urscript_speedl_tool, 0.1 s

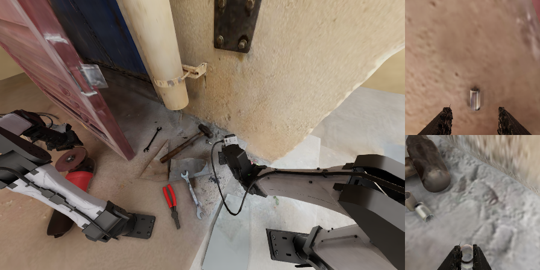R 82 506 283, -18 51 84, 98 3 19, 12. L -704 493 311, -17 96 21, 85 3 53, 37. Camera 849, -4 81 58, 100 5 0

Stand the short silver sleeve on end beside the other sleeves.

speedl(in_tool([-0.005, 0.000, -0.001, 0.00, 0.00, 0.00]), a=5) # right
rq_move(232) # right
speedl(in_tool([0.005, -0.006, 0.000, 0.05, 0.02, -0.01]), a=5) # left
rq_move(153) # left
